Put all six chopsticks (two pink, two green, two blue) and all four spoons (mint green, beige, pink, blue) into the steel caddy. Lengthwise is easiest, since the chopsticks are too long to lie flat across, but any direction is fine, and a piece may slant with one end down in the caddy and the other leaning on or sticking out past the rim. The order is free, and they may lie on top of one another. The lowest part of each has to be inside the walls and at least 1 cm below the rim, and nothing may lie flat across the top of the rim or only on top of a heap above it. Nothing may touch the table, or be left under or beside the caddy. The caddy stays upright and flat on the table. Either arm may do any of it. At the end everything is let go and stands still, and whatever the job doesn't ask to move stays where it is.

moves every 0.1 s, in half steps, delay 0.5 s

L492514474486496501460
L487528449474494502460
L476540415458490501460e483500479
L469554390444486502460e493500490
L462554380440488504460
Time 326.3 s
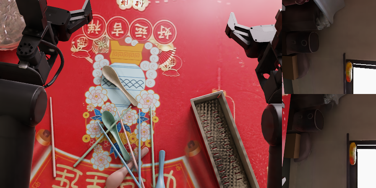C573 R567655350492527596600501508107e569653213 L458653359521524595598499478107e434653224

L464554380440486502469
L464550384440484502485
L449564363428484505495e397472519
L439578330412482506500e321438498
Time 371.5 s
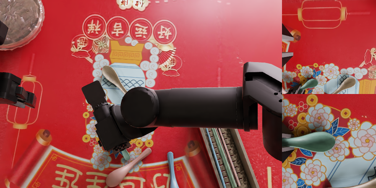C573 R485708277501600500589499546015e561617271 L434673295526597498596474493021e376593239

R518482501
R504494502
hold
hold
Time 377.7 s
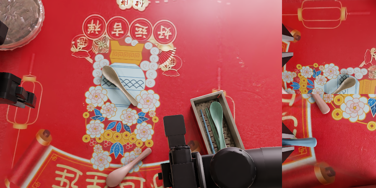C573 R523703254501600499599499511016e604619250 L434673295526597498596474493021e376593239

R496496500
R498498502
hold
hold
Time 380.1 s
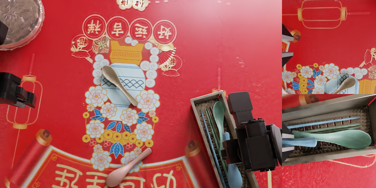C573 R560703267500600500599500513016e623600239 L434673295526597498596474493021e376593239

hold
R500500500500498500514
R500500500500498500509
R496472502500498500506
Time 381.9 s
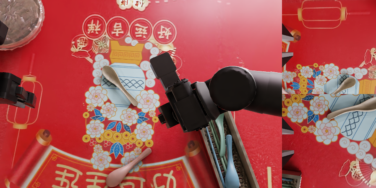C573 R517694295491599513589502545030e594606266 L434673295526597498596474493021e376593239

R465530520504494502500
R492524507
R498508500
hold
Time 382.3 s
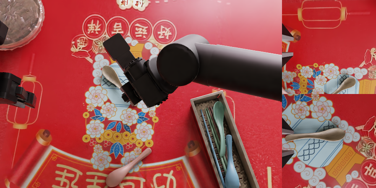C573 R494696311484597520579500561030e572606275 L434673295526597498596474493021e376593239

hold
hold
R498518500
R498538500
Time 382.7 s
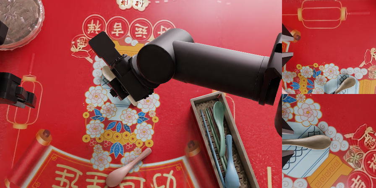C573 R487700315482596522576500565030e563608275 L434673295526597498596474493021e376593239

R502544496
R502538496
R500520498498502498470
R500506498498502498470
R500500500500500500482e502508496
R500500500500500500486e504508496
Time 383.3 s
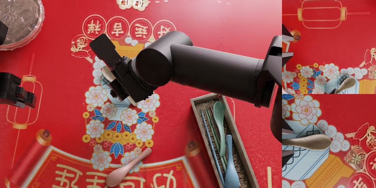C573 R487705315482596522576500565030e561610275 L434673295526597498596474493021e376593239

R500500498500500500486
R500500500500500500486
R500474500
R500450500
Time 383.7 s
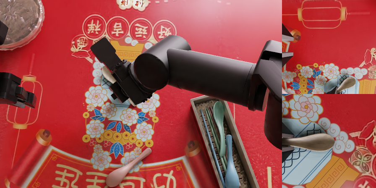C573 R487708315483596521577500564016e559612274 L434673295526597498596474493021e376593239

R508424499
R520412493
R524434492
R523460490e542502493
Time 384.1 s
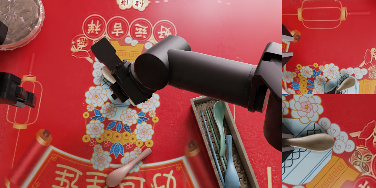C573 R487708315483596521577500564016e560612274 L434673295526597498596474493021e376593239

R515484491e524510492
R502496498
hold
R498498502
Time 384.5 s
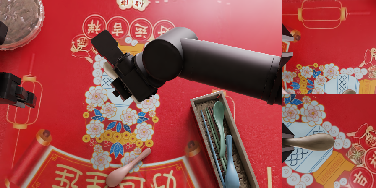C573 R490694313483596521577499564016e567608275 L434673295526597498596474493021e376593239

hold
hold
hold
hold
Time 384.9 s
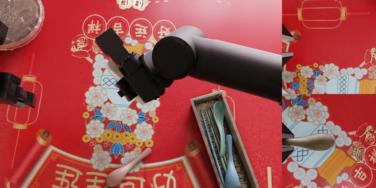C573 R493691312483596521577500564016e572608275 L434673295526597498596474493021e376593239

hold
R519500487500504500490
R538498473500508500490
R571502451498514500490
R588500436498518502490
R601502425498520500490
R603500423498520500490
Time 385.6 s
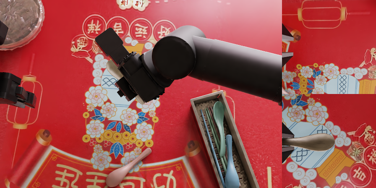C573 R493691311483596522577499564016e574608274 L434673295526597498596474493021e376593239

R603500421498518502490e605512413
R605500423498520500490e598506403
R603502421498522500490
R603502421498520500490
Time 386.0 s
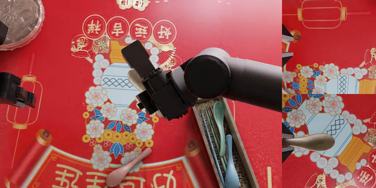C573 R508691302486596524584499555016e590611266 L434673295526597498596474493021e376593239

R599502423498520500490
R596504430498520500490
R569526445498512500490
R546548461498508500490
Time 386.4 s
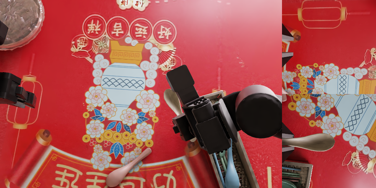C573 R530690287489596525591499542016e610611249 L434673295526597498596474493021e376593239

R519550477496504500490
R509546487
R500524496
R502508494
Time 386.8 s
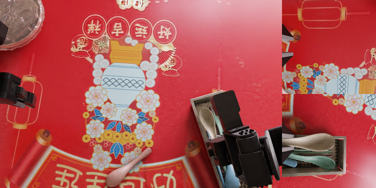C573 R549691274492596527596499530016e624605231 L434673295526597498596474493021e376593239

hold
hold
R500500498500502500514
R500500498500502500509
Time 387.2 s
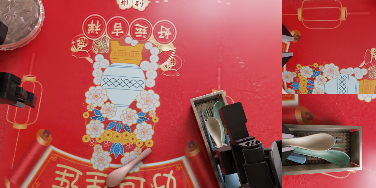C573 R553700270493596526596500527016e626606227 L434673295526597498596474493021e376593239

R494478496498504500513
R486456497498508500507
R444458500496530504505
R408474496490552505500
R381492484486558507500
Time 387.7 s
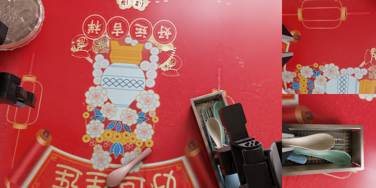C573 R554700270493596526596500527020e625606227 L434673295526597498596474493021e376593239

R377500482487560509500
R378506478485562509500
R380506480482562507500
R378506480484562507500
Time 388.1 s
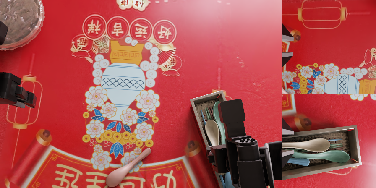C573 R547694269498597523600500510029e623610229 L434673295526597498596474493021e376593239

R383504488488562503500e347486640
R391514489488558501500e347506588
R397524491490554501500e358526537
R435532492494530502500
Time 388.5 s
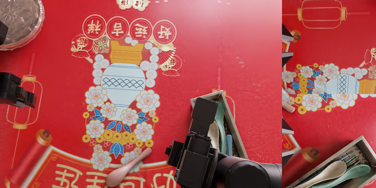C573 R523694266501599513593504464030e604628238 L434673295526597498596474493021e376593239

R471536492496514500500
R494520498498506500500e486502501
R496504498e493494509
hold
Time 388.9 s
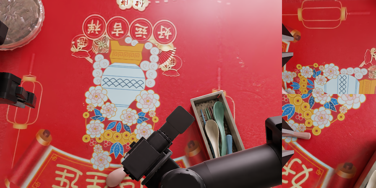C573 R501696263501600503570501428030e580631256 L434673295526597498596474493021e376593239

hold
hold
hold
R500518500
